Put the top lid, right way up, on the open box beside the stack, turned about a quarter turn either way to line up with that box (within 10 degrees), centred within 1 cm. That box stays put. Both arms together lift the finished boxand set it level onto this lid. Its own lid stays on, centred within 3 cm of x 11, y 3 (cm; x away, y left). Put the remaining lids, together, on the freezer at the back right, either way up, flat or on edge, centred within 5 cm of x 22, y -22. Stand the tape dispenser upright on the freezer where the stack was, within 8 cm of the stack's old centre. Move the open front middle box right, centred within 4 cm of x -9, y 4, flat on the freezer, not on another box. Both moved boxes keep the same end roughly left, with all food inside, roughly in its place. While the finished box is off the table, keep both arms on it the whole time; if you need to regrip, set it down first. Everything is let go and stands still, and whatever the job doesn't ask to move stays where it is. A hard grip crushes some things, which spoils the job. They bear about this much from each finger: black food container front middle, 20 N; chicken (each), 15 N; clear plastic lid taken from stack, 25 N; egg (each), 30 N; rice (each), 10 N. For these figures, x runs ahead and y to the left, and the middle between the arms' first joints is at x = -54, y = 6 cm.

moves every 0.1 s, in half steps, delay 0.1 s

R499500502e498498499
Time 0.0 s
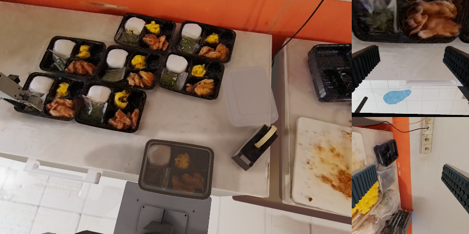C569 R620587246519534592508406533076e642597138 L383661320500600500598500482075e346626294

R495500506499500504500e497488498
R489502511495500509500e495476496
R485502516493498512500e491464495
R481502524492498517500e488454496
R478504531491500518500e484442500
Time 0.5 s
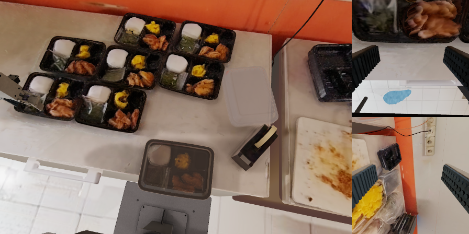C569 R617587250515540591516409538076e640589138 L383661320500600500598500482075e346626294

R475506539488502521500e482430506
R474506546487502526500e480422512
R472510555488502529500e479418524
R471514563488506529500e477412536
R469518572487508530500e475406551
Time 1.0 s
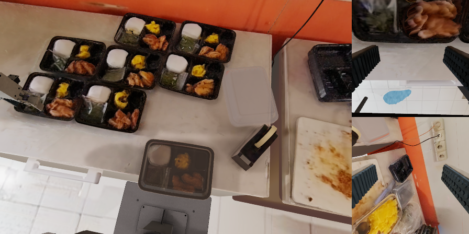C569 R609589263506552586539420546076e635569144 L383661320500600500598500482075e346626294

R467522581487508530500e477408566
R468532587485510532500e476412580
R467540594487510533500e474420594
R467550601487512530500e473428609
R467562604487514530500e473440621
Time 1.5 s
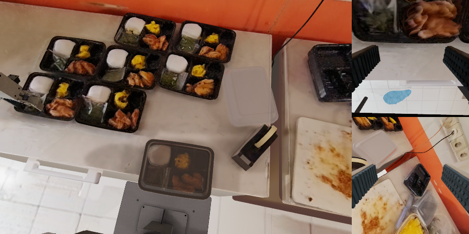C569 R600597288496561579565442549076e628548167 L383661320500600500598500482075e346626294

R464572604488514529500e474456630
R462584600488516529500e474472634
R460594596489516527500e471488637
R460602590489516527500e472504636
R457606581490514525500e472518630
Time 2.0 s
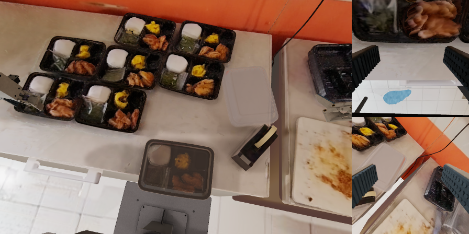C569 R589619316490567574585467541076e620541201 L383661320500600500598500482075e346626294

R456608569491514524500e472530620
R455612561493514522500e473540616
R453610550492512519500e471548605
R456604539492512519500e474552591
R458596531494510518500e477554578
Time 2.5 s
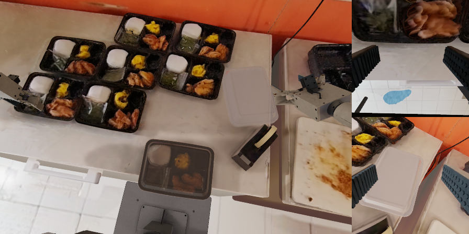C569 R577648332485568571594488531076e613550231 L383661320500600500598500482075e346626294

R463586522496510515500e479552565
R466572514496508512500e481546554
R474560507495506509500e485538539
R479542507498506509500e488528529
R488524503e493516515
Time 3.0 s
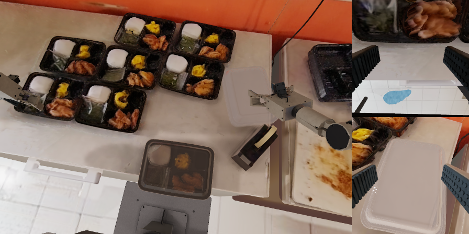C569 R569665336482569571597500524076e609561244 L383661320500600500598500482075e346626294

R496508502e498506506
hold
hold
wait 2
R501510496
R502518494
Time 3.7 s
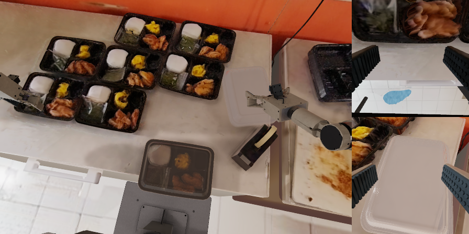C569 R569667336482569571597500524076e608563246 L383661320500600500598500482075e346626294

R502520494
R502518494500498500500
R502518494
R501516496
R501514496
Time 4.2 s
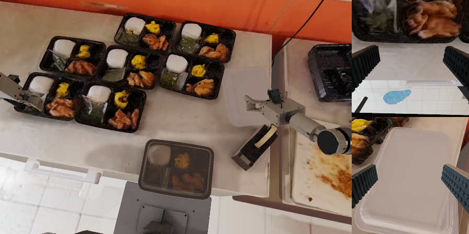C569 R569672334482569570597500525076e609566247 L383661320500600500598500482075e346626294

R501512496
R501510496
R501510498
R500510500
R500508500
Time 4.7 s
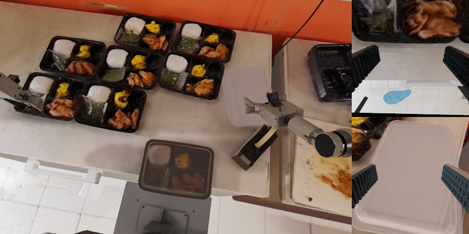C569 R569675334482569570597500525076e609568248 L383661320500600500598500482075e346626294

R501508498
R501508498
R500506500
R500506500
R500504500
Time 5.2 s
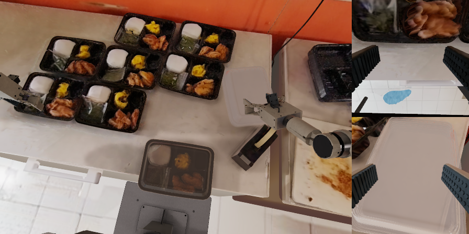C569 R569677334482569570597500525076e609569249 L383661320500600500598500482075e346626294

R500504500
R500506500
R501506498
R501504498
R500504500
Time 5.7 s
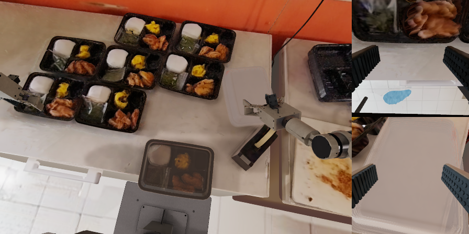C569 R569678333482569570597500525076e609570250 L383661320500600500598500482075e346626294

R500504500
R500506500
R500506500
R501504498
hold
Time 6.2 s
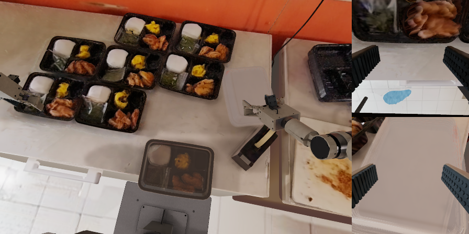C569 R569679333482569570597500525076e609571250 L383661320500600500598500482075e346626294

hold
hold
hold
R500502500
R500504500
R500504500
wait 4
R500502500
R500504500
R509504507500502500500
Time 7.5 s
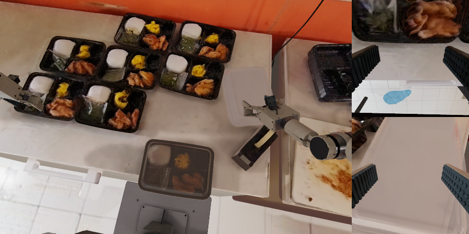C569 R569680334482568571597500525076e609572250 L383661320500600500598500482075e346626294

R520502513500506500500
R523500516500508500500
R523502516498508499500
R514502508
R509500512500504500500
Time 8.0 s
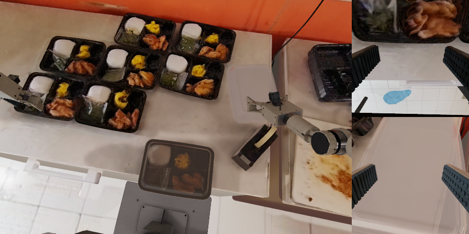C569 R574680337486569571598500520077e608572251 L383661320500600500598500482075e346626294

R512500520500506500500
R513502523499508502500
R514502524499508502500
R509500517
R506500518500504500500
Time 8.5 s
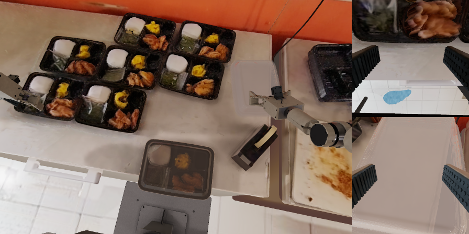C569 R577680343490569572599500514077e607574252 L383661320500600500598500482075e346626294

R507502523500508500500
R506502525500508500500
R505500527500506500500
R507502526500506500500
R507502526500508500500
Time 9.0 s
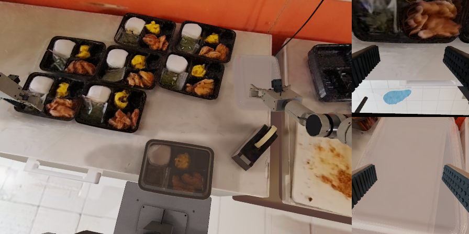C569 R579680350494569572600500508077e603575255 L383661320500600500598500482075e346626294

R506502522500506500500
R503500522500506500500
R501500524500508500500
R500502526500506500500
R502502527500506500500
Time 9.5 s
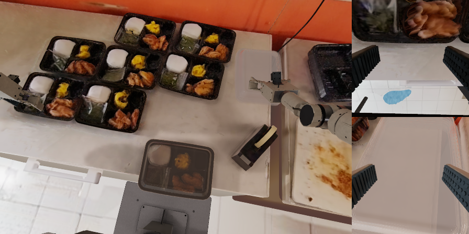C569 R581680357499569573600500501077e597578257 L383661320500600500598500482075e346626294

R502500527500508500500
R502500527500506500500
R502502527500506500500
R501502524499506502500
R500502523499506502500
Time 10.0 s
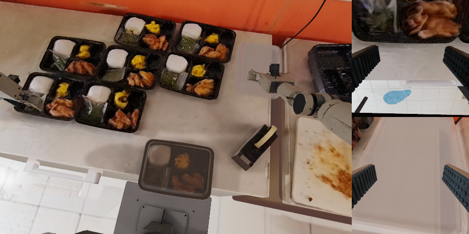C569 R581680364504569572600500495077e591582259 L383661320500600500598500482075e346626294

R500502526500506500500
R500502526500506500500
R500502526500508500500
R500500526500508500500
R499500527500506500500
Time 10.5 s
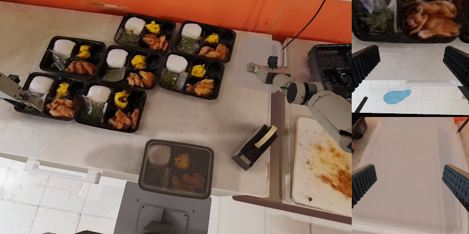C569 R582680371509569572599500488077e585587261 L383661320500600500598500482075e346626294

R499502527500506500500
R500502523500506500500
R498500506
R496498489
R497496485
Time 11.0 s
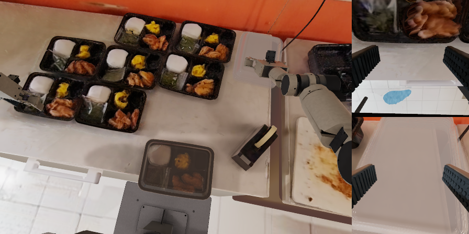C569 R581680375511569572599500485077e581591262 L383661320500600500598500482075e346626294

R497496485
R497496485
R497496485
R495494486
R495494486
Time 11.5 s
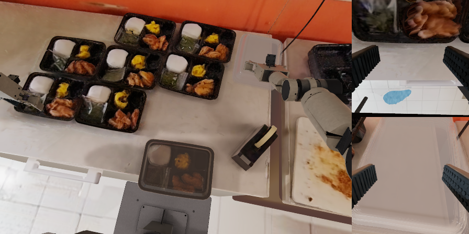C569 R580679370511569571599500485077e580586261 L383661320500600500598500482075e346626294

R499488492
R500480497
R500456503500500500469
R501432508500500500469
R503424510502500501460
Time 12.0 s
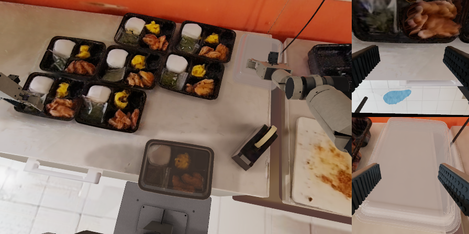C569 R580670370511569571599500485052e580580259 L383661320500600500598500482075e346626294

R501422508502500501464
R501454506500500500476
R500488503501500498490
hold
hold
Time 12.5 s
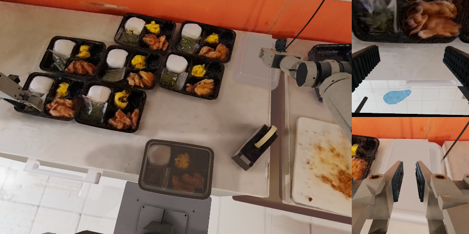C569 R581660371511569572599500485017e580574257 L383661320500600500598500482075e346626294

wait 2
R504500501e502502501
R519500505499500494500e500506503
R539502508497502488500e499514504
R554504512496502482500e499522507
R563502514496502479500e500528510
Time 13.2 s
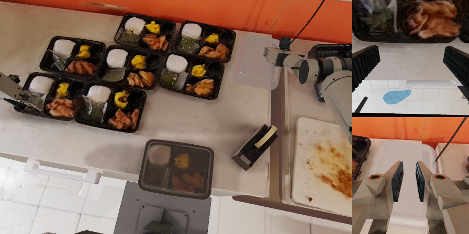C569 R588660373518569570598491483017e580577258 L383661320500600500598500482075e346626294

R573498514495500473500e500532510
R574492515495500468500e500538510
R573488514493498467500e500544510
R560484514494496465500e498546509
R550478514494496459500e498550509
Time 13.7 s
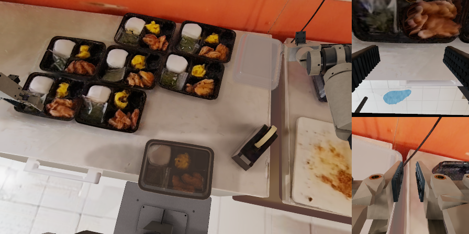C569 R608657376537564567591462486016e580588260 L383661320500600500598500482075e346626294

R531476512492494458500e502554507
R511476509491490460500e503554505
R491480505491486460500e503554502
R470486499491484457500e502554501
R451494492491482457500e500556500
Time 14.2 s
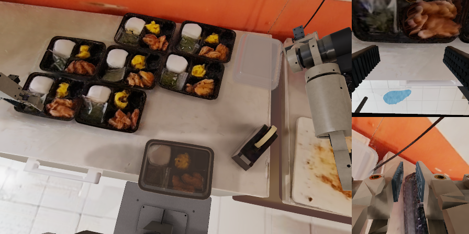C569 R609651378554551567570429498016e581602262 L383661320500600500598500482075e346626294

R433506485491482460500e502556497
R423516478490480461500e498554496
R411528468489478466500e504550495
R411536458489476466500e505546494
R413544452489476469500e506542492
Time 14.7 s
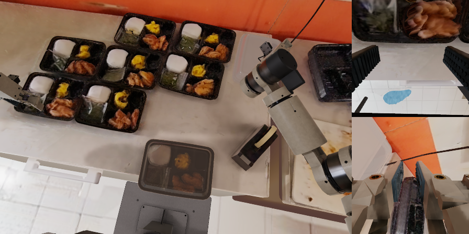C569 R588656370556538573540410517016e581616260 L383661320500600500598500482075e346626294

R418546446490478474500e503538492
R425546444490480477500e502534491
R436544445490482480500e501530493
R447540448491484483500e502524494
R459534458493486487500e502518494
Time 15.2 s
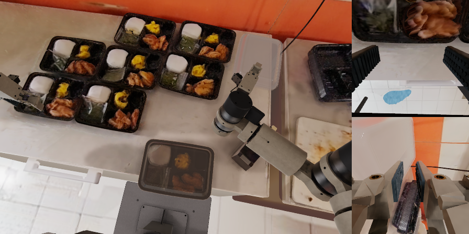C569 R570667355551534579516406530016e583624259 L383661320500600500598500482075e346626294

R470524467495490491500e501514496
R485514480498494493500e500508497
R494506495e500502500
hold
hold
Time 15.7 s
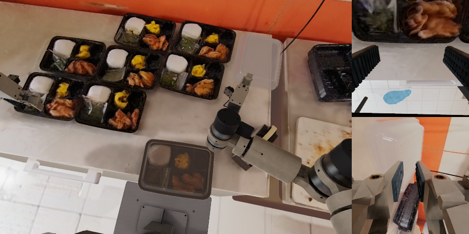C569 R566671351548533581510406533016e583627258 L383661320500600500598500482075e346626294

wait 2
R501512498
R504524498
R506528499500498500500
R504528501499496502500
R504528498
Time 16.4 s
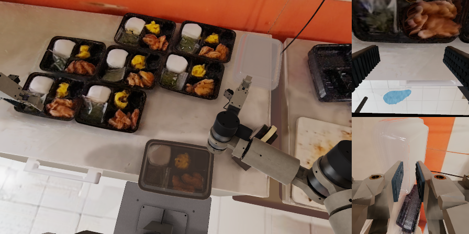C569 R567676351547534582510406533016e583629257 L383661320500600500598500482075e346626294

R504528498500498500500
R503518500
R504518501
R506524502500498500500
R505518507
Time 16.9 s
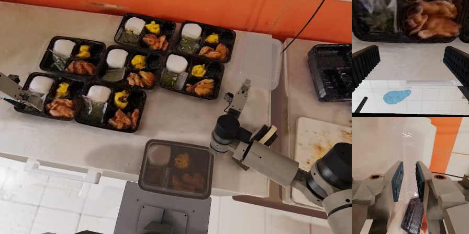C569 R568682351545534583510406533016e584632256 L383661320500600500598500482075e346626294

R506508512
R506502515
R505500517
R503490510
R500482503
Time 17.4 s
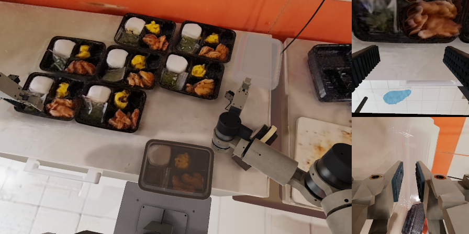C569 R569683354545534583510406533016e584632256 L383661320500600500598500482075e346626294

R500480503
R500480503
R504488508
R505496514
R506500515
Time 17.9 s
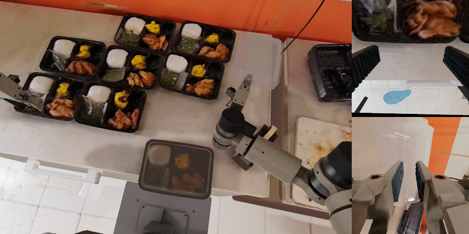C569 R569679356545534583510406533016e584630257 L383661320500600500598500482075e346626294

R503500515
R503502512500500500494
R503504510500500500494
R502504504500500500492
R500500500500500500493
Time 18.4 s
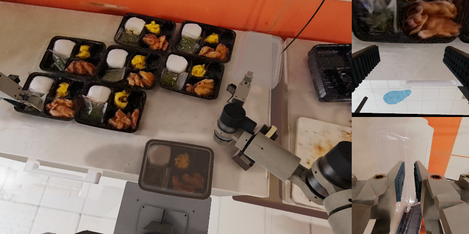C569 R570680359545534583510406533010e583630257 L383661320500600500598500482075e346626294

hold
hold
hold
hold
R500488503501500498500
R502476504505500497500
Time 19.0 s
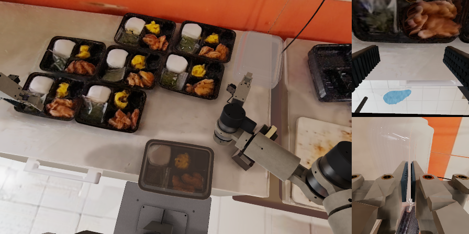C569 R570679359545533583509406532004e583629257 L383661320500600500598500482075e346626294

R502470507507500498500
R502468507507500498500
R502466507508500499500
R501464508510500497500
R501476506507500498496
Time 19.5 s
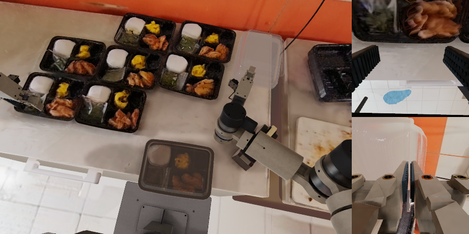C569 R571670361546526585507404525002e584627258 L383661320500600500598500482075e346626294

R500488503504500498500
R502478501507500498500
R500468500508500499504
R499464502508500499500
R500464503510498497500
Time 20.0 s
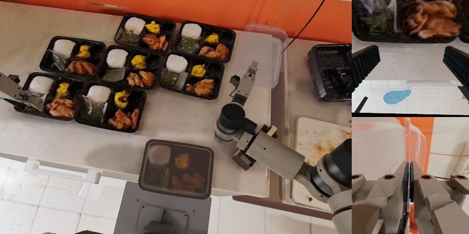C569 R571663361546519586506402519002e584626258 L383661320500600500598500482075e346626294

R502480501
R500496500
hold
hold
R491500495500486500500
R480500490500470500500
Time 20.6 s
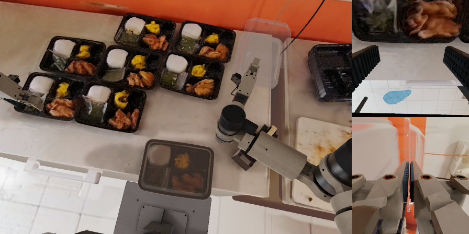C569 R569660361541517589504401517002e589624258 L383661320500600500598500482075e346626294

R481500488500466500500
R483500489500468500500
R481500488500468500500
R483500486500468500500
R481498488500466500500
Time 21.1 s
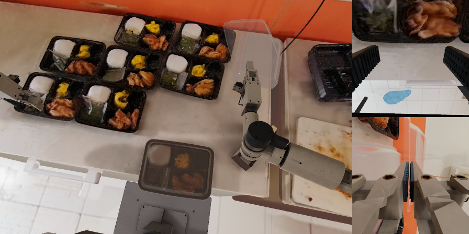C569 R563660358510517598499402517002e608620254 L383661320500600500598500482075e346626294

R481498488500466500500
R483500486501468498500
R483500486501468498500
R481500488498468499500
R483500489498468499500
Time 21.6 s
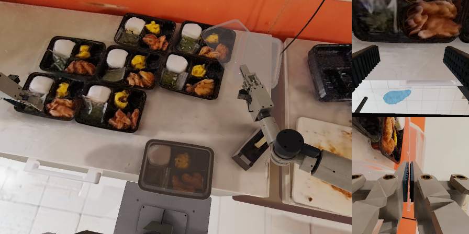C569 R557660355478517596493402516002e622616248 L383661320500600500598500482075e346626294

R484500488500468500500
R483500486500466500500
R483500489500468500500
R486502489500470500500
R492502494500482500500
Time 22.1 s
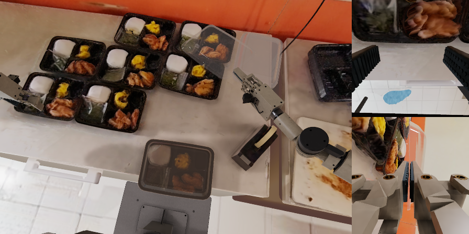C569 R551660351449517584488402513002e629616242 L383661320500600500598500482075e346626294

R494500495500484500500
R485500490500478500500
R491502493500482500500
R492500494500482500500
R492500494500482500500
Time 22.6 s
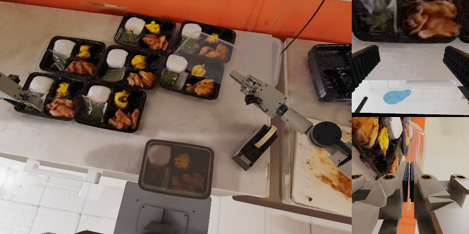C569 R547660349434518573485402510002e631625238 L383661320500600500598500482075e346626294

R492500494499484502500
R492500497502486501500
R492500497502486501500
R492500497500488500500
R492498497500490500500
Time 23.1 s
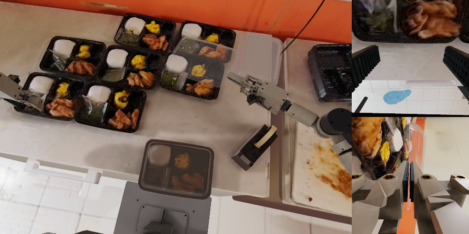C569 R545661347425517564485402508002e628631238 L383661320500600500598500482075e346626294

R494498495500490500500
R495500496500490500500
R494500498500492500500
R496500499500494500500
R496498499500494500500
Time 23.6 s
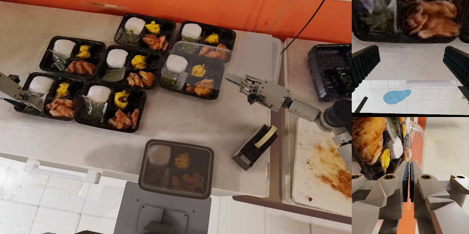C569 R544661346420518557484402508002e625632241 L383661320500600500598500482075e346626294

R496498499502494501500
R495500496502494501500
R495500496500494500500
R496500499501492498500
R496498499501492498500
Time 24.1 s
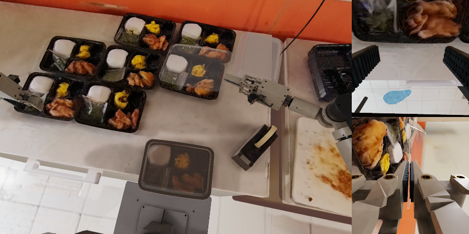C569 R542661346416517552483402506002e622632243 L383661320500600500598500482075e346626294

R494498498500494500500
R497500498500494500500
R497500498500494500500
R496498499500494500500
R496498499
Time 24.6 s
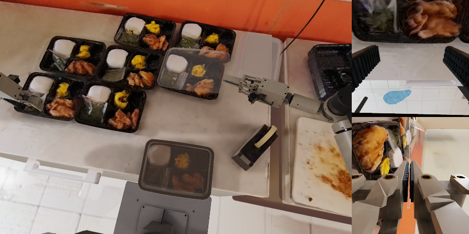C569 R541661345413518546483402505002e619631246 L383661320500600500598500482075e346626294

hold
hold
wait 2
R499504504499500494490
R497508510497502490499
R494508511499502489499
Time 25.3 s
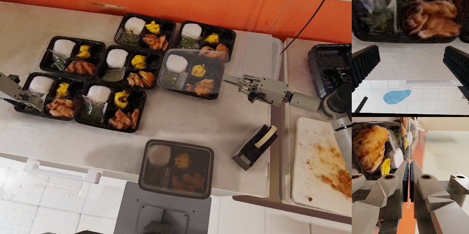C569 R541661346414521547479402506002e618629247 L383661320500600500598500482075e346626294

R494510511499502489499
R494508511496502489499
R494508511497502488499
R496504505501500493514
R497500500498500499511
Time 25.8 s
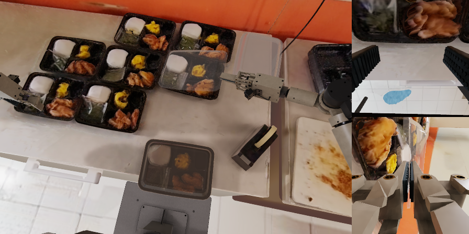C569 R540663348417530547470405508003e617625249 L383661320500600500598500482075e346626294

R500500500500500500508
hold
hold
hold
R503512500500500497500
R506524499498500493500
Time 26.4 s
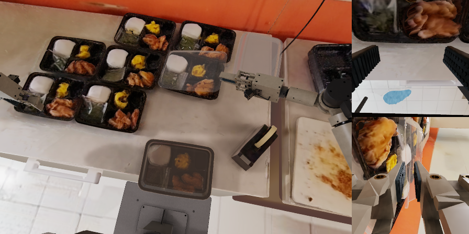C569 R540664348418531547469405509012e617625249 L383661320500600500598500482075e346626294

R501518498
R501516498498500496500
R504524498498500493500
R504518498
R504518498498500496500
